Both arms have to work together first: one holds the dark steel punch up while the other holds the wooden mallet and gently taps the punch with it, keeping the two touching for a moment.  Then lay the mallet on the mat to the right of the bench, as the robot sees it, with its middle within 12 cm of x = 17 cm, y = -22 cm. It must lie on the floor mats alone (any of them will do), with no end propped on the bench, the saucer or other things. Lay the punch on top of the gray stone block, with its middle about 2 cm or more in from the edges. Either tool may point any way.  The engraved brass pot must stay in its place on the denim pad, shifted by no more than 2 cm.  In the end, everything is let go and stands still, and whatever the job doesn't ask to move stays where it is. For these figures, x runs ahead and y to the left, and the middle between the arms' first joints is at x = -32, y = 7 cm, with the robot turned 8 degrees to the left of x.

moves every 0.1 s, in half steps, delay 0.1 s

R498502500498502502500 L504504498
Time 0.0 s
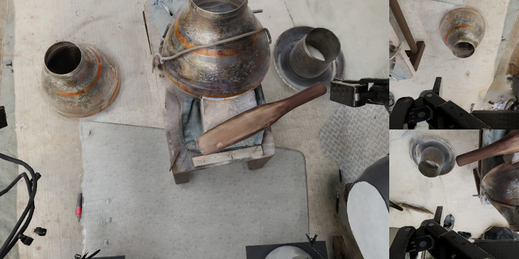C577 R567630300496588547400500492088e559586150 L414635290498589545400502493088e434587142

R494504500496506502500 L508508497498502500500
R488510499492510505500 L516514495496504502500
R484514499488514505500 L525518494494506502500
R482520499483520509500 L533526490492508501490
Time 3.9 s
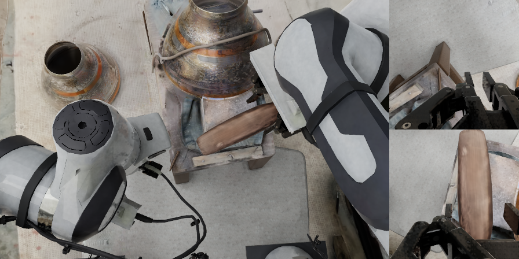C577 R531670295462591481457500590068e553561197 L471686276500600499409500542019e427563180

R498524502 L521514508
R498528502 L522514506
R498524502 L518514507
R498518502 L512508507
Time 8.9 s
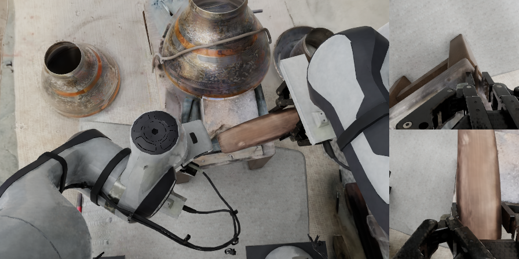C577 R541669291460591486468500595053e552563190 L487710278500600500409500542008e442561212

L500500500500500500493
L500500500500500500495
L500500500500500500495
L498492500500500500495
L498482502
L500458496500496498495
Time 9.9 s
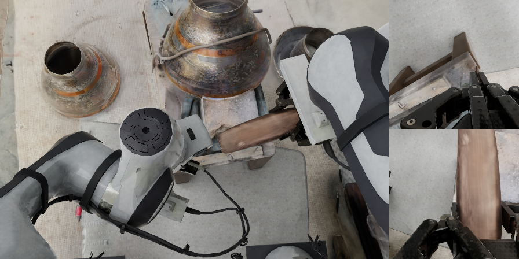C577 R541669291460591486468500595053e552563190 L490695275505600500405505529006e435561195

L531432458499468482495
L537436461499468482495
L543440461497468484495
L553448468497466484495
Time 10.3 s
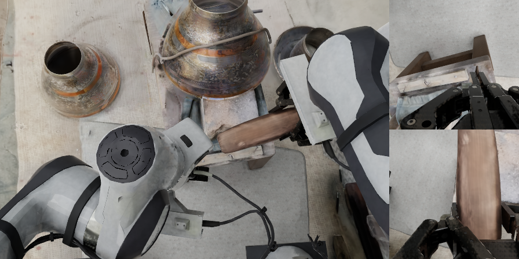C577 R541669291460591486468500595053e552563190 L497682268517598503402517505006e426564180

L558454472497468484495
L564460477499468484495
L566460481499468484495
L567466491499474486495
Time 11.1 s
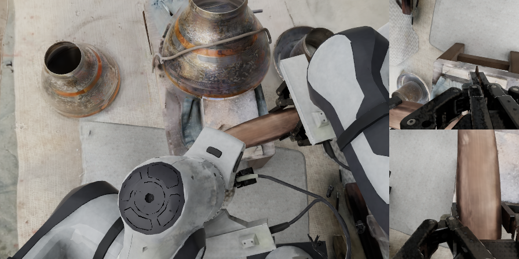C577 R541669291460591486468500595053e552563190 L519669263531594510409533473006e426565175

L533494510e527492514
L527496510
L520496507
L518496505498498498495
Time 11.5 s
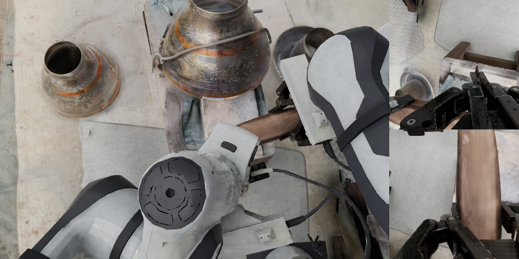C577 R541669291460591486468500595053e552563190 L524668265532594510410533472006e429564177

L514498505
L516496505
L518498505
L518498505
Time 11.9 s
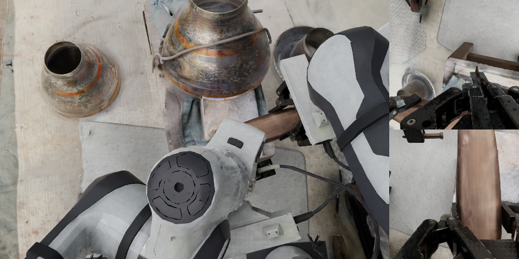C577 R541669291460591486468500595053e552563190 L527668266532594510410534471006e431563179

L510498505
L504498502
hold
hold
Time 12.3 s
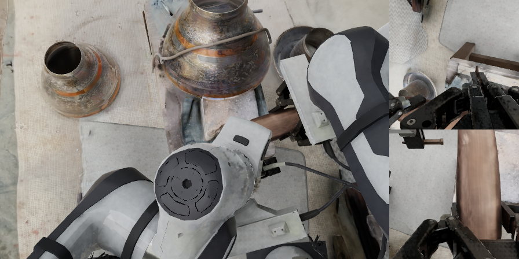C577 R541669291460591486468500595053e552563190 L528668267532594510410534471006e432563180

R503500492
R503500486
R505500482
R505500484
R507500484
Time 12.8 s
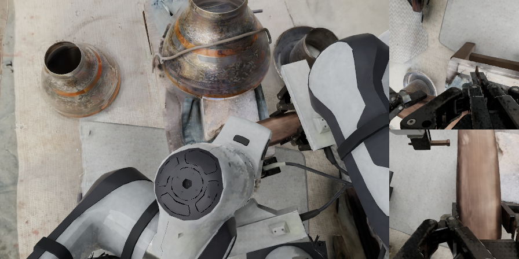C577 R542669288460591486469500595053e551563187 L528667267532594510410534471006e432563180

R505500490
R505498492
R505500492
R505500490
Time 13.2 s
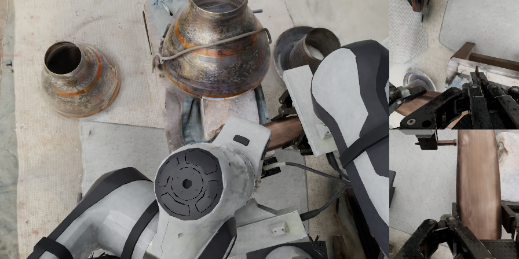C577 R543669287460591486469500595053e551564186 L528667267532594510410534471006e432563180

R505500492
R502500494
R502500496
R502500496
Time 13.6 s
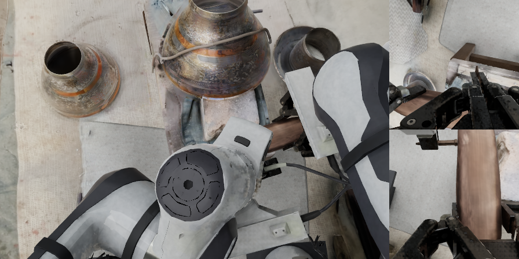C577 R543669286460591487469500595053e551564186 L528667266532594510410534471006e432563180

R502500496
R502502496
R502502496
R502502496
R502502496
R502502496
R502502496
R502502496
R502502496
R502502496
R502502496
R502502496
R502502496
R502502496
R504502502
R507502511
R528506530
R547512548
R560516553502498500490 L502502496
R559516548 L505502492
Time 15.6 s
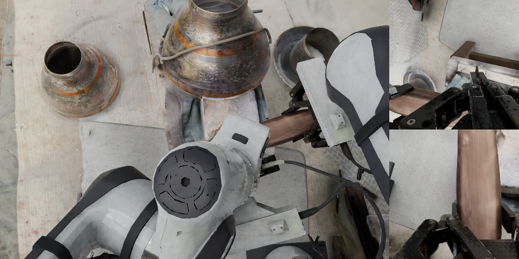C577 R551671293460590486467500594053e553562195 L528667267532594510410534471006e432563180

R557512540500498500490 L502500494
R559512540500496500490
R559516544
R559516544500498500490
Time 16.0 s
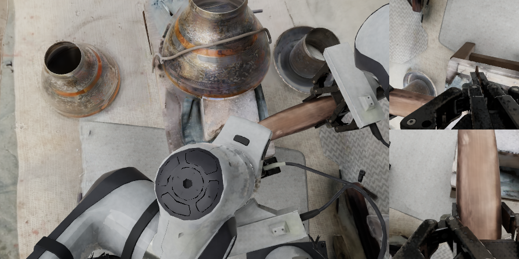C577 R564674300460590485465501594053e557560207 L528668267532594510410534471006e432563180

R534508529
R536508529 L500500502
R544510533502498500490 L500502506
R565518545 L499502510500500502495
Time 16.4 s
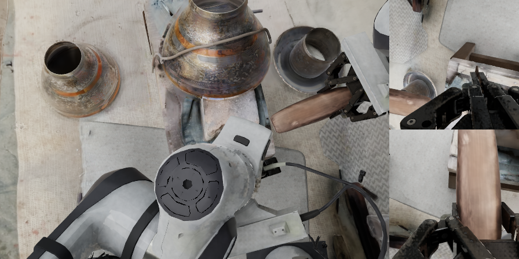C577 R573675306461591484463500593053e561560216 L528667267532594510410534471006e432563181

R540516531 L499502508
R530516528500498500490 L499500516500502504495
R536518533502496498490 L498502522497502508495
R549526540 L498502526497502508495
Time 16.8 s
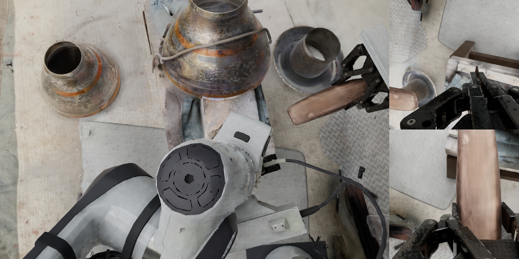C577 R582679311461591484461500592053e565562225 L527668269530595510409531471006e433562183

R534548535 L500504532497502510495
R514560529 L495504536497502510495
R504560526 L495504536497502510495
R500564526 L497502536497502510495
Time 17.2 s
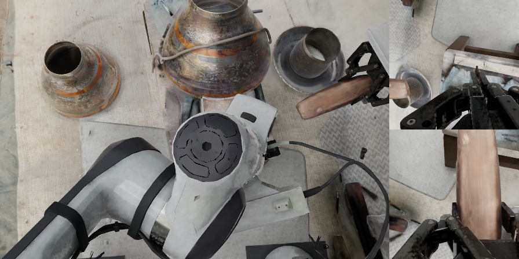C577 R587690316461591483461501592053e569565236 L527669276524597508407525472006e437561189

R496562526 L496504532497504512495
R492570525 L495504538497502512495
R495546518 L498502526498502506495
R497544518 L498502524498502506495
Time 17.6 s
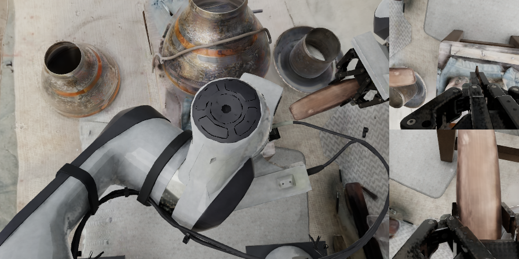C577 R587703318461590483461501592053e571569245 L526669282518598506406519473006e441561196

R497550520 L496502526497502510495
R494576524 L495504540497502512495
R495554520 L500504528497502508495
R495542520 L498502524497502508495
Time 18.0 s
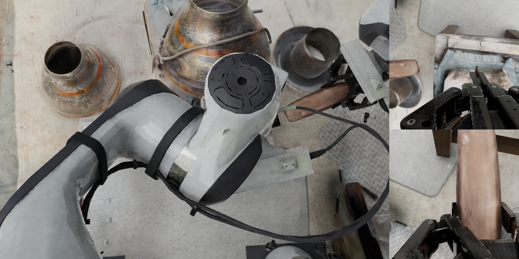C577 R586715321461590482461501592053e574573252 L525670288513599504404513474006e443561202

R495546520 L496500528497502510495
R492576521 L495502540497502512495
R495556518 L498504528498502506495
R493544516 L497504520498502506495
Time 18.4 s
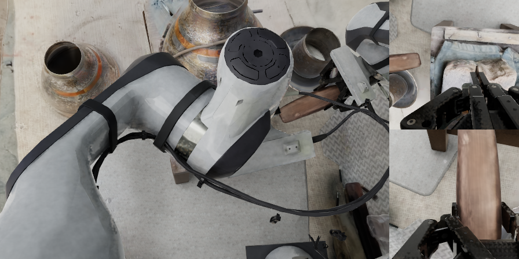C577 R585726323461590482461501592053e575579260 L525671293507600502403508476006e445561209

R489546511 L494504522499502508495
R487576509 L495506534497502510495
R485586509 L498510530497500508495
R485572509 L497510520498500506495
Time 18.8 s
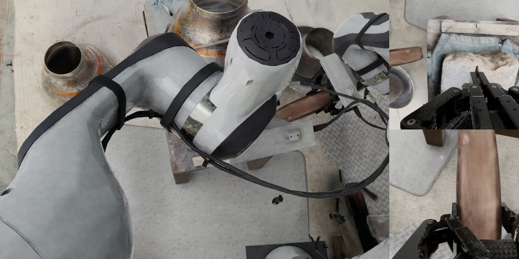C577 R584738323461590483461501592053e577585266 L524672298503600500403502476006e447562214

R483566507 L497508516500502506495
R490542505 L499504512
R492548505 L499508510
R487554507 L498514504
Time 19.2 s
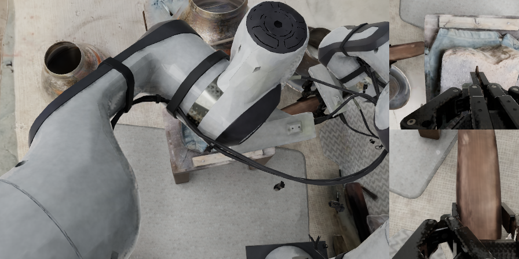C577 R582748323461591483461501592053e579593273 L524673300500600500403500477006e448563218

R484576505 L496518504
R490554505 L500512506
R493538508 L500510506
R491534507 L498510504
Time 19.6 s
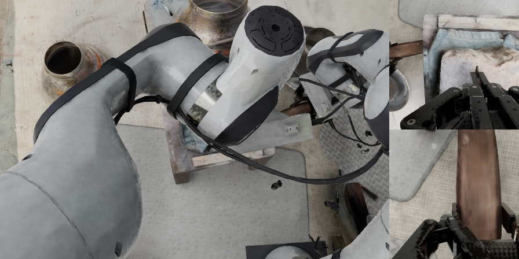C577 R580759323461591483461500592053e580601278 L524676300500600500403500477006e448563220

R488550503 L498514504
R492546503 L500514504
R495528508 L500510504
R497520508 L500508504
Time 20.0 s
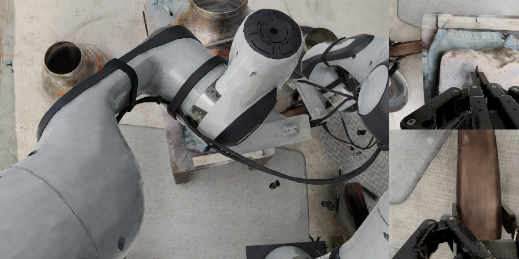C577 R578767322461591483461501592053e581606280 L524678300500600500403500477006e448563221

R498524506 L498508504
R498524506 L500508504
R498518506 L500506504
R498510506 L500504504
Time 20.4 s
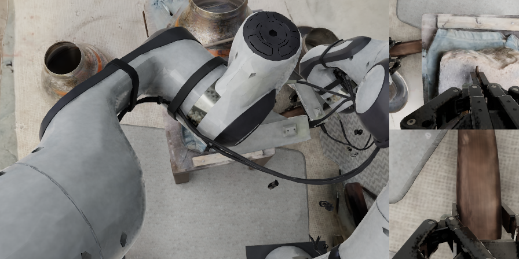C577 R578771322461591483461501592053e581609281 L524679300500600500403500477006e448563221

R498514506 L498504502
R496516506 L498506502
R496514506 L500506504
R498508504 L500504504
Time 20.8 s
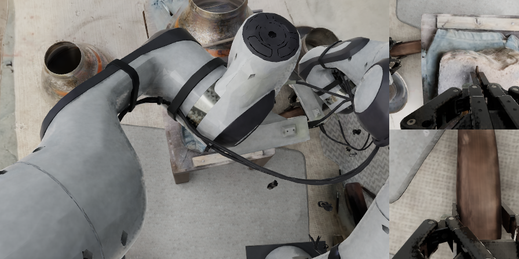C577 R578773322461591483461501592053e582610282 L524680300500600500403500477006e448564221

R498502506 L500502504
R498502506
R498502504
hold
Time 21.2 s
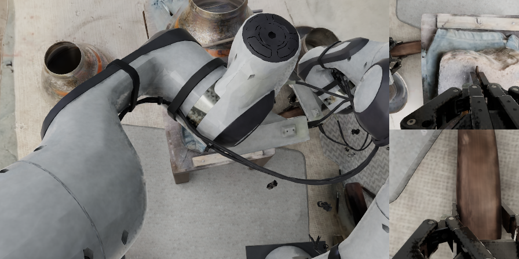C577 R578773323461591484461500592053e582611282 L524680300500600500403500477006e448564222

hold
hold
hold
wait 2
R500498500500498500523 L500500500500500500519
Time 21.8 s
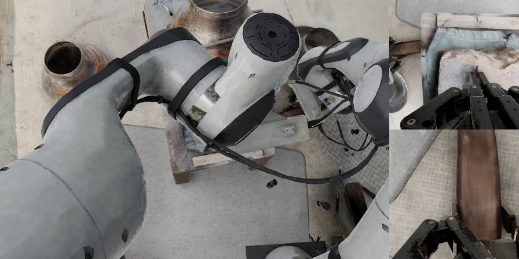C577 R578773323461591484461500592053e582611282 L524680300500600500403500477006e448564222

R500496500500498500523 L500498500500500500519
R500496498500498500523 L500498500500500500518
R500496498498500500516 L500498500500500500509
R500490496498500500507 L498490498
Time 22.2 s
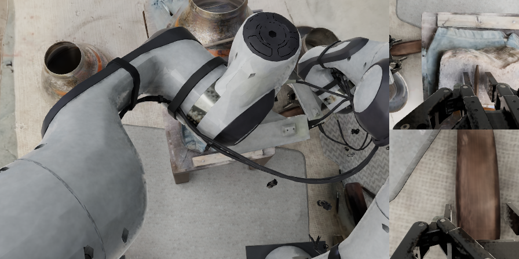C577 R578773323461591484461500592076e582610282 L524680300500600500403500477025e448563221

R500484498 L498480498
R502466498 L492456497
R502454496 L488440495
R506434494 L475426492
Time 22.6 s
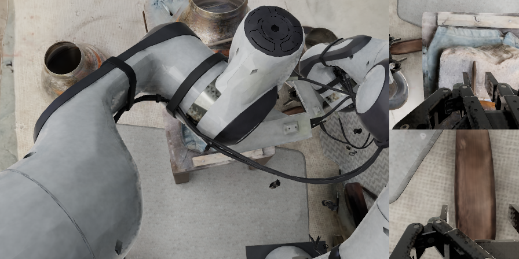C577 R578767324461591484461500592076e581606280 L523672300500600501403500477025e447563217

R508424495 L465424487
R510422497 L467444490
R508428497 L477464490
R506452494 L492492495
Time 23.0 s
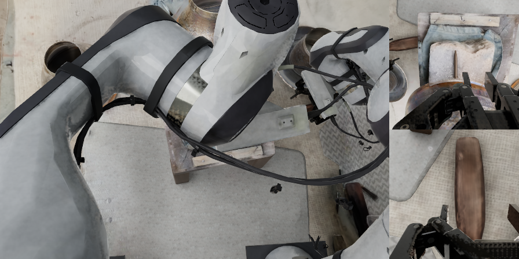C577 R580752324461591484461500592076e579596275 L517660299500600500403500477025e444561209

R504468494
R502488494
R500496496
R500500496
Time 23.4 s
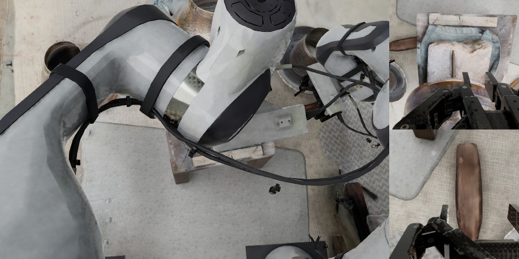C577 R580748324461591484461500592076e578592272 L516660299500600500403500477025e444561208

hold
hold
hold
hold
hold
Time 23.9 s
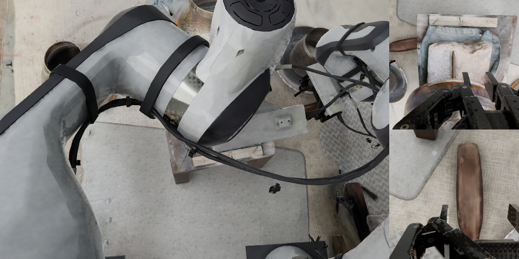C577 R580748324461591483461500592076e578592272 L516660299500600500403500477025e444561208

hold
hold
hold
hold
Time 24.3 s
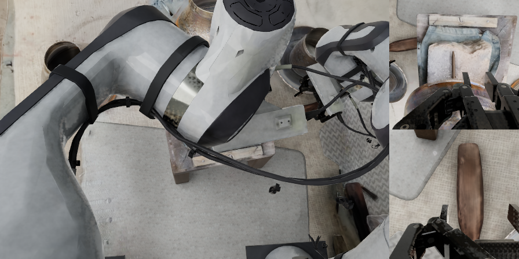C577 R580748324461591483461500592076e578592272 L516660299500600500403500477025e444561208

hold
hold
hold
hold
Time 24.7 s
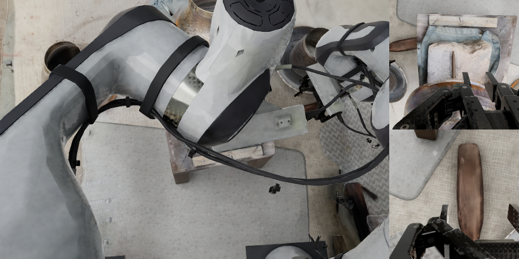C577 R580748324461591483461500592076e578592272 L516660299500600500403500477025e444561208

hold
hold
hold
hold
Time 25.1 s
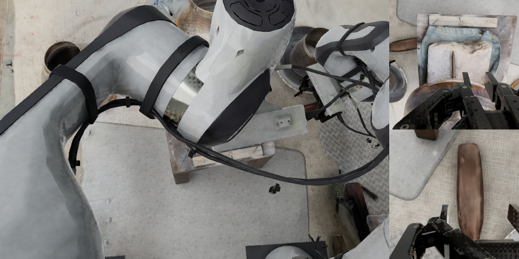C577 R580748324461591483461500592076e578592272 L516660299500600500403500477025e444561208

done
